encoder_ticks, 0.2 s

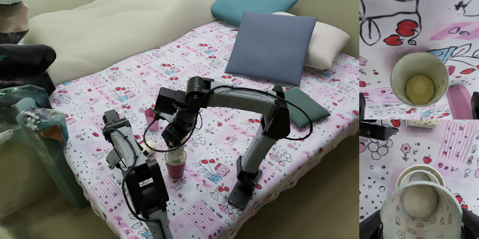R joints 26 81 88 -81 8 26, 261 -130 218, 30 -2 -95, -2 -100 1, 71. L joints -31 137 128 -63 19 -109, 429 -93 71, 6 -42 -90, 96 -22 17, 98. Camera -64 360 901, 37 -60 -71, -85 -53 0
2344,2968,3044,1124,2144,2340,71,1697,3609,3500,1327,2268,811,98

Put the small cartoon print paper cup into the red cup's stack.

2344,2968,3044,1124,2144,2342,69,1695,3610,3496,1331,2265,809,98
